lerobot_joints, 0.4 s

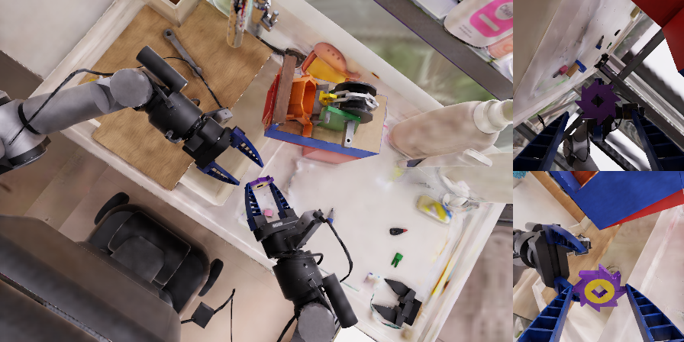R joints 19 -43 -4 -122 -108 46 -125, 321 -152 99, 56 78 -29, 53 -60 -60, 69. L joints -30 27 -28 -96 100 59 29, 330 -104 113, -3 -97 -24, 65 -20 73, 81. Camera 249 -71 743, 15 -8 -98, 56 -81 15
{"right_j1.pos": 19.4, "right_j2.pos": -43.1, "right_j3.pos": -4.4, "right_j4.pos": -122.1, "right_j5.pos": -107.7, "right_j6.pos": 46.0, "right_j7.pos": -125.2, "right_grip.pos": 68, "left_j1.pos": -29.8, "left_j2.pos": 26.6, "left_j3.pos": -27.9, "left_j4.pos": -95.8, "left_j5.pos": 99.9, "left_j6.pos": 59.1, "left_j7.pos": 29.2, "left_grip.pos": 79}

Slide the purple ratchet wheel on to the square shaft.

{"right_j1.pos": 19.4, "right_j2.pos": -43.1, "right_j3.pos": -4.4, "right_j4.pos": -122.1, "right_j5.pos": -107.7, "right_j6.pos": 46.0, "right_j7.pos": -125.2, "right_grip.pos": 27, "left_j1.pos": -28.9, "left_j2.pos": 28.0, "left_j3.pos": -26.9, "left_j4.pos": -96.7, "left_j5.pos": 101.0, "left_j6.pos": 60.0, "left_j7.pos": 29.4, "left_grip.pos": 79}
